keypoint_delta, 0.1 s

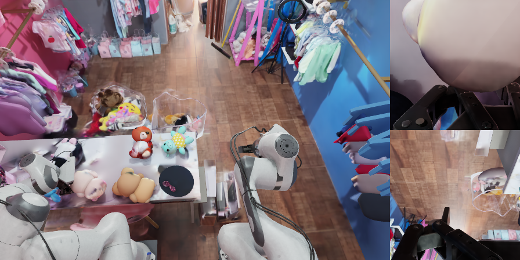R 249 859 498, -3 88 48, -100 0 -7, 88. L -672 1196 450, 11 99 2, 25 -1 -97, 41. Camera 1270, 0 82 57, 100 0 0

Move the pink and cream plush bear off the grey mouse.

L503447513490500535511500457
